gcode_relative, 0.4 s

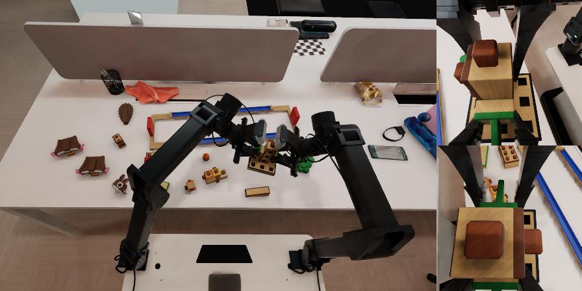R 289 -159 250, 18 71 -68, 97 -23 1, 31. L 302 -101 256, -16 -77 -62, -97 22 -2, 31. Camera -93 41 915, 53 -2 -85, 0 -100 2

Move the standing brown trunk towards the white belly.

T1 G91 G1 X-0.7 Y-2.3 Z-2.5 A-0.7 B0.2 C-0.6 S0.0
T2 G91 G1 X1.3 Y3.1 Z-0.8 A0.2 B0.1 C0.5 S0.0
